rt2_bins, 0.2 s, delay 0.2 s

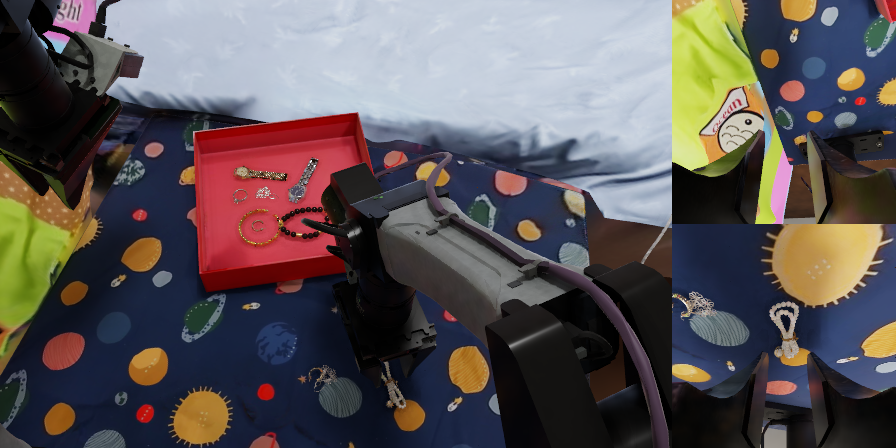R 207 -102 36, -1 0 -100, 41 -91 -1, 32. L 298 258 202, 12 2 -99, -33 -94 -6, 35. Camera -47 -71 708, 55 7 -83, 12 -99 0

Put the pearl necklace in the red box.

0 129 129 120 128 128 128 159 128 128 128 128 128 128 152
